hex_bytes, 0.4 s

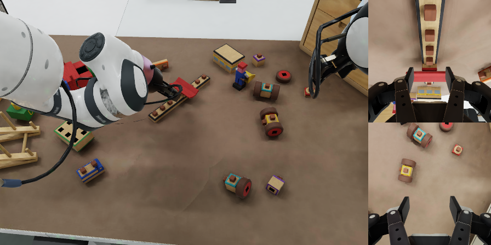R 317 471 486, -3 97 25, 95 -5 31, 65. L -64 642 618, 40 82 41, -71 0 70, 54. Camera 703, -3 79 61, 100 4 0

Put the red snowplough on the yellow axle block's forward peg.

7FA87E7DC800755B6B423800800800800800800639
